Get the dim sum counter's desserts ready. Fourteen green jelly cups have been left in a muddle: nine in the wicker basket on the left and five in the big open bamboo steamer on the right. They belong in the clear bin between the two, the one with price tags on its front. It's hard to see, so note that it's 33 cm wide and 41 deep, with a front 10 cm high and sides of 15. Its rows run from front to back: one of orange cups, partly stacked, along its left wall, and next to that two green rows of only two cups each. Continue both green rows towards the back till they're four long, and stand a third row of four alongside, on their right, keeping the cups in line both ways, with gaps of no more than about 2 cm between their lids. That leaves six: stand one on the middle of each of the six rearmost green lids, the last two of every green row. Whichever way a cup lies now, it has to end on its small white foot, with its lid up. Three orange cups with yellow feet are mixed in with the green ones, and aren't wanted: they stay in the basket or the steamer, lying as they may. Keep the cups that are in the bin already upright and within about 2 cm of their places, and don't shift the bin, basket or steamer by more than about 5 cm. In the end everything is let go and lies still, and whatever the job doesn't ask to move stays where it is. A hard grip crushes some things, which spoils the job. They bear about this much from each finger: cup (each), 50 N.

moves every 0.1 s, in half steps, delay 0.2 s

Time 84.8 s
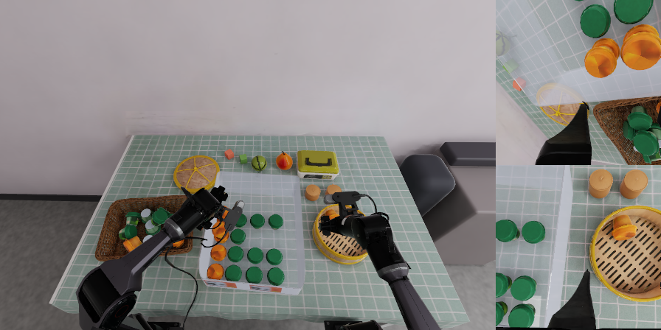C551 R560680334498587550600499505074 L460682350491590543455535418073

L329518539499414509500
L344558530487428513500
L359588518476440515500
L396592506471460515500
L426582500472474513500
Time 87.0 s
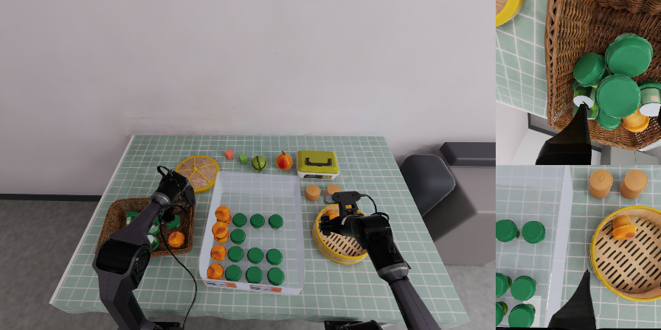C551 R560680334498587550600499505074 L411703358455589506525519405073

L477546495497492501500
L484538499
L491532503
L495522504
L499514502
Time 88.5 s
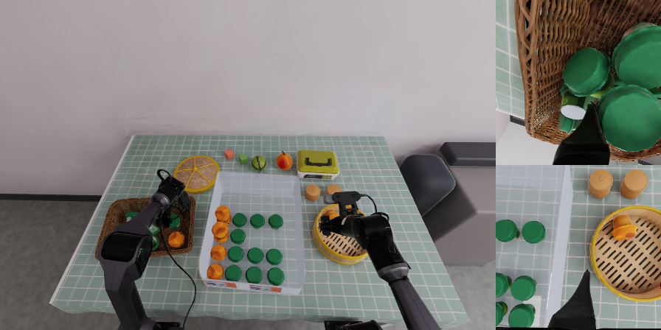C551 R560680334498587550600499505074 L405713357453588498534516407058

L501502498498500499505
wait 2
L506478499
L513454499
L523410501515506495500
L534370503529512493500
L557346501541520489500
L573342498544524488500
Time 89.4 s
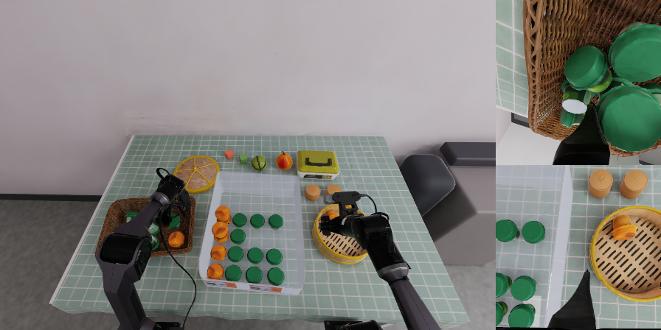C551 R560680334498587550600499505074 L407707357454589502532518407058

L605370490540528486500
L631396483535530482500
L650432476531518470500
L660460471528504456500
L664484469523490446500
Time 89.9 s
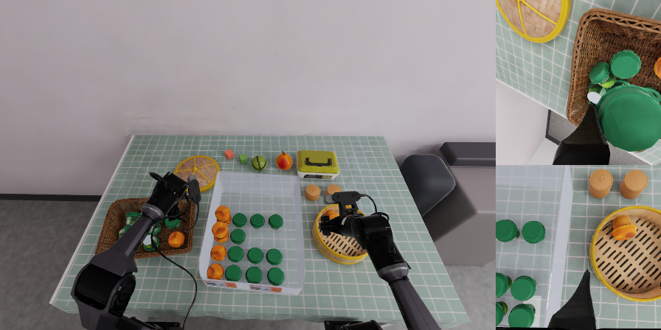C551 R560680334498587550600499505074 L426683356466588533518540410058

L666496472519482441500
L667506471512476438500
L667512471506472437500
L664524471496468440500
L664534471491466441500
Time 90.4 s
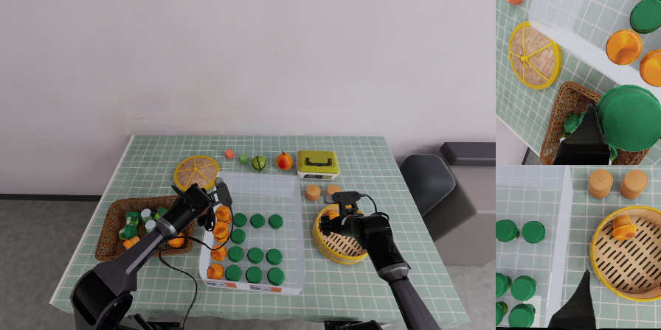C551 R560680334498587550600499505074 L459683349493590542538542417058

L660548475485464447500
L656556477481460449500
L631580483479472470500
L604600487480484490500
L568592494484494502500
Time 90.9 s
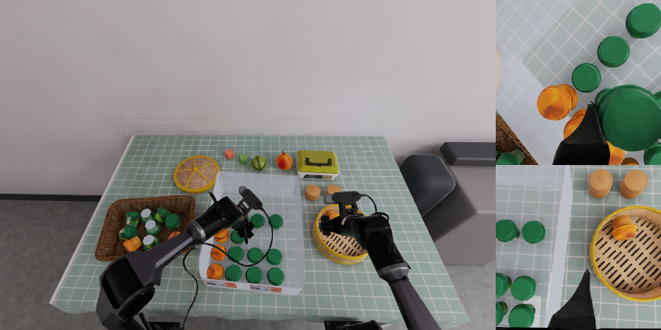C551 R560680334498587550600499505074 L488696342512593534567517428058

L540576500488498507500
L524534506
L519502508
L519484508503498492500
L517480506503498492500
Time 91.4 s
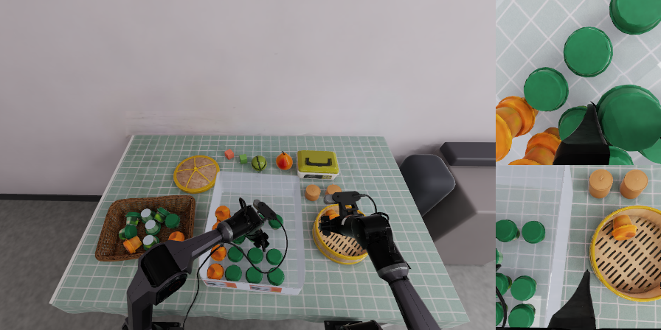C551 R560680334498587550600499505074 L497716340506597523569513429058

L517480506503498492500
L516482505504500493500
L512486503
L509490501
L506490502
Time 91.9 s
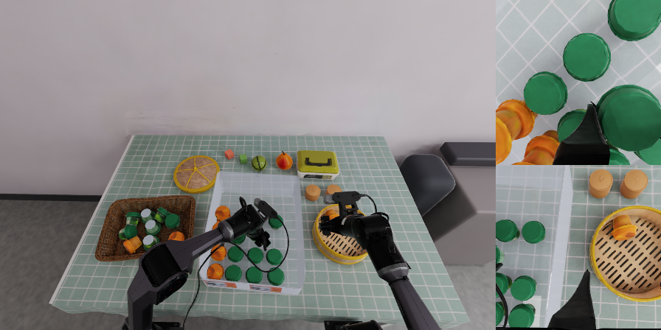C551 R560680334498587550600499505074 L498715341507597524569512429058

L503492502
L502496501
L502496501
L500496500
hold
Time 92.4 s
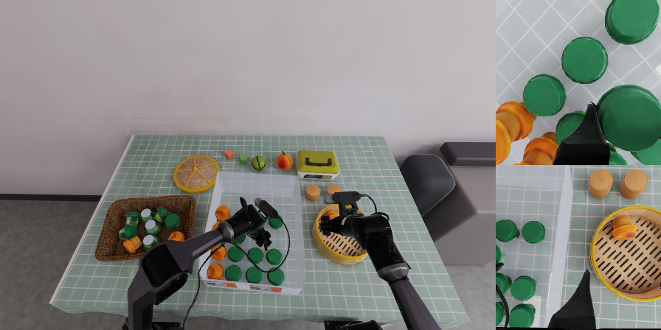C551 R560680334498587550600499505074 L499714341508597524569512429058

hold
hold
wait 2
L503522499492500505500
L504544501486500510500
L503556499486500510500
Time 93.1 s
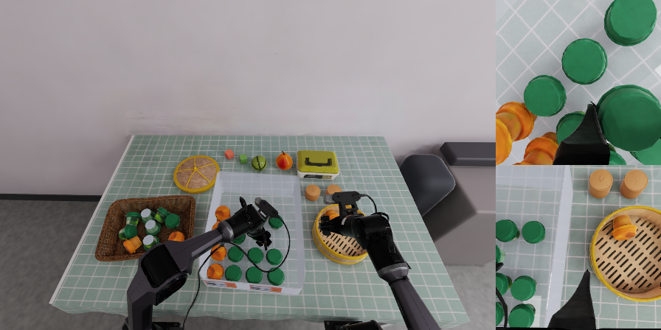C551 R560680334498587550600499505074 L500713341509596525570512429058

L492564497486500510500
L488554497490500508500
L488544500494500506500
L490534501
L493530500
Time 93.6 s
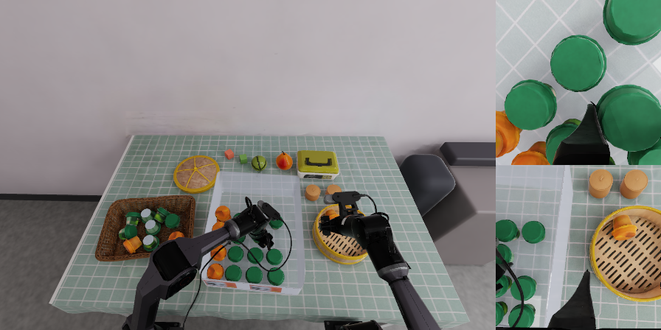C551 R560680334498587550600499505074 L501721341506598519570510429058

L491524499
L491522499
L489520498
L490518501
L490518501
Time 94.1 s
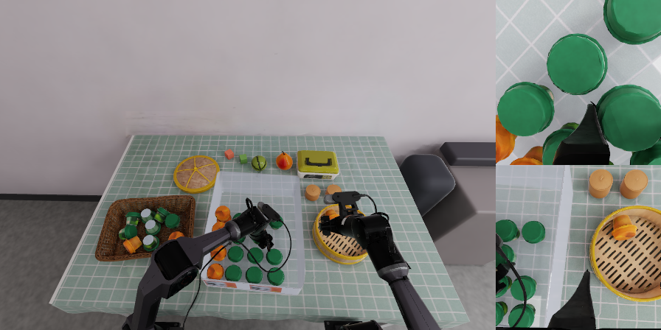C551 R560680334498587550600499505074 L501723341507598519570509429058

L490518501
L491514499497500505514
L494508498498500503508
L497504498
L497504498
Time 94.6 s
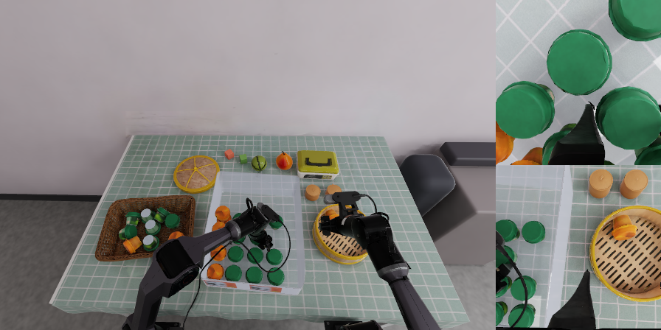C551 R560680334498587550600499505074 L500725341505598518570509429065

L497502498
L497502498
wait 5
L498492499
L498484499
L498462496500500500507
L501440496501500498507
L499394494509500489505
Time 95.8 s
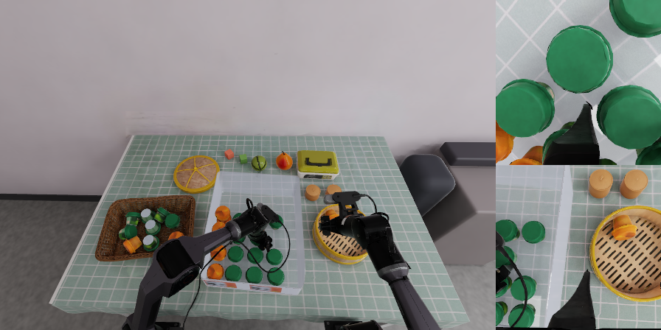C551 R560680334498587550600499505074 L499725341504598517569510429068

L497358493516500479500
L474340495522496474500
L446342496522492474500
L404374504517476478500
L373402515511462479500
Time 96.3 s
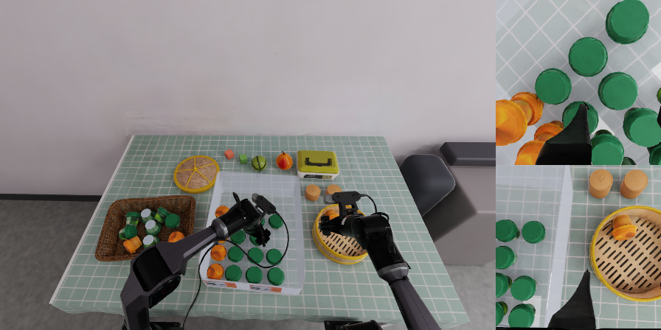C551 R560680334498587550600499505074 L496703340512596525571510430073

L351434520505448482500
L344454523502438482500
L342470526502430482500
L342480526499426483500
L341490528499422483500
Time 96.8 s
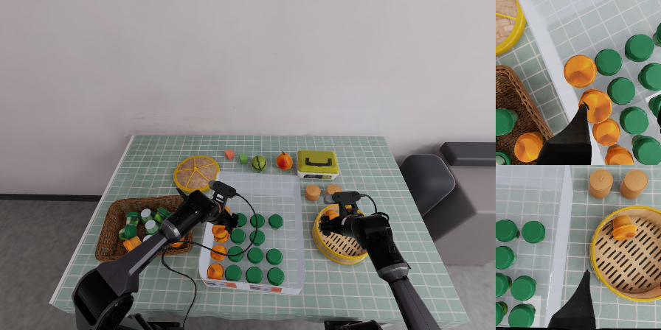C551 R560680334498587550600499505074 L468687344513593535590505456073

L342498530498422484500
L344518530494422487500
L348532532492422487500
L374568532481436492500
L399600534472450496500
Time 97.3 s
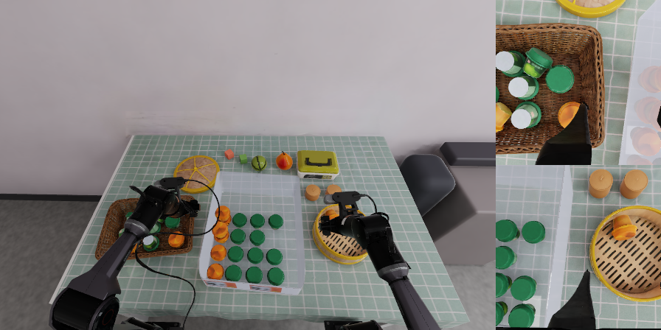C551 R560680334498587550600499505074 L434687350500593536600497509073

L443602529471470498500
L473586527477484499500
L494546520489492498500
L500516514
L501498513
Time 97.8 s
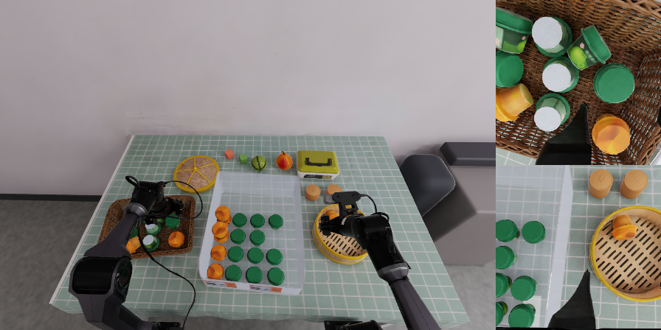C551 R560680334498587550600499505074 L417707354492599515593502536073

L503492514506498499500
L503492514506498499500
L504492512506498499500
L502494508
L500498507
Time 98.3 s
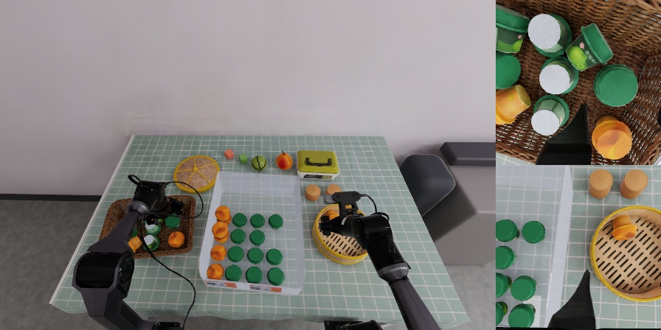C551 R560680334498587550600499505074 L417708354492599514593502536073

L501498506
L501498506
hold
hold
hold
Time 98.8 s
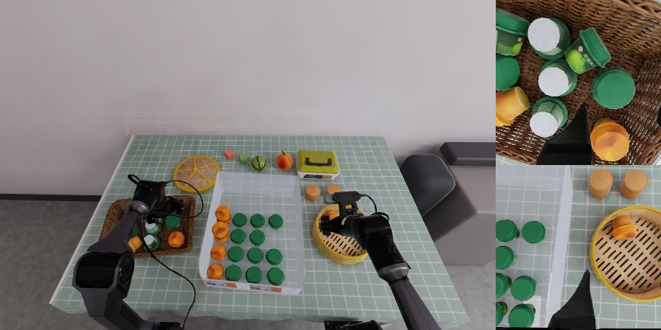C551 R560680334498587550600499505074 L417707355492599515593501537073

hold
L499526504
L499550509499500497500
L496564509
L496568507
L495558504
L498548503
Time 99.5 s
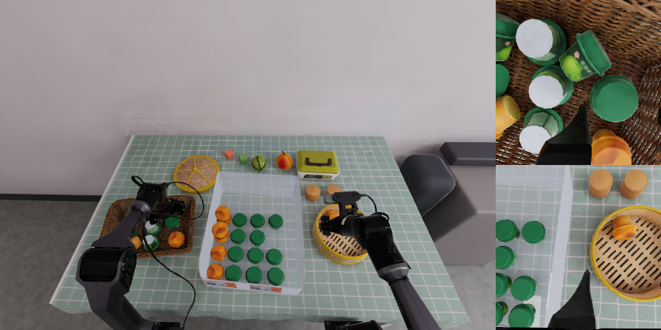C551 R560680334498587550600499505074 L417714358494598516593500537073

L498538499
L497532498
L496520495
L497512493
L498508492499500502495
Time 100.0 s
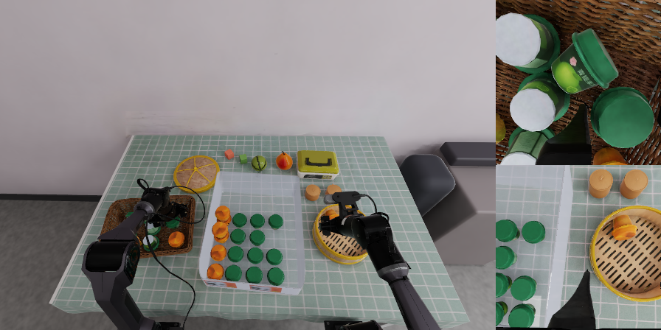C551 R560680334498587550600499505074 L417722359494598516593499537073

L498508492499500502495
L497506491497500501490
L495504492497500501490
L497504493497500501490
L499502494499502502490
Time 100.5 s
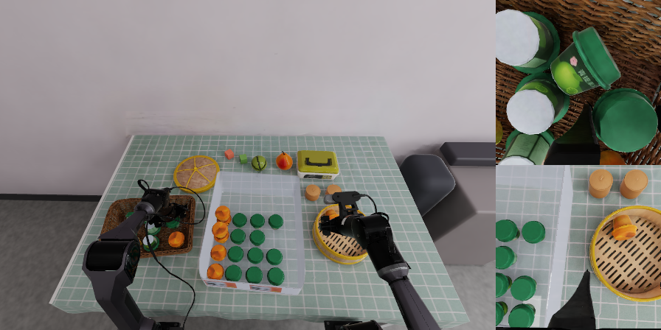C551 R560680334498587550600499505074 L417723359495598517593499538064

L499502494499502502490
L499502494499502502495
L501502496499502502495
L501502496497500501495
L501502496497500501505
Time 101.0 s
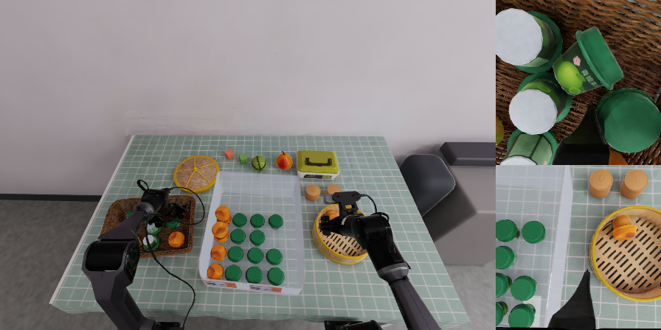C551 R560680334498587550600499505074 L416723359494598517592499538059

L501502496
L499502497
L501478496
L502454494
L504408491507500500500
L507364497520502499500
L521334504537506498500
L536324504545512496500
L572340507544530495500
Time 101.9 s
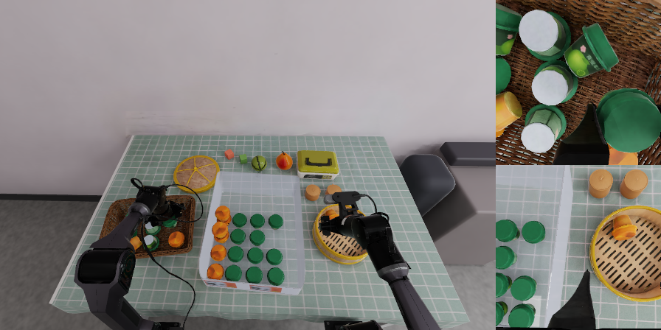C551 R560680334498587550600499505074 L416711355493598518592499538059

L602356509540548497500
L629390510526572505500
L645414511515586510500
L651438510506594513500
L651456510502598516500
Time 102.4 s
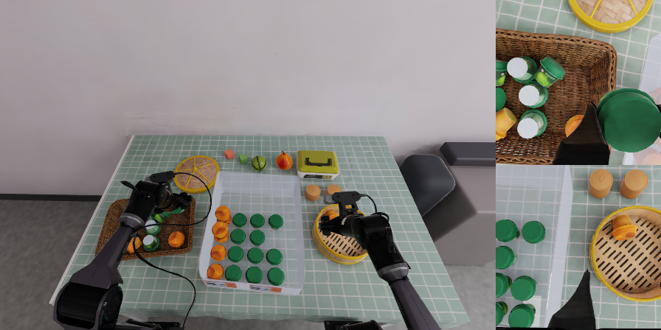C551 R560680334498587550600499505074 L433685356502592540600495507059

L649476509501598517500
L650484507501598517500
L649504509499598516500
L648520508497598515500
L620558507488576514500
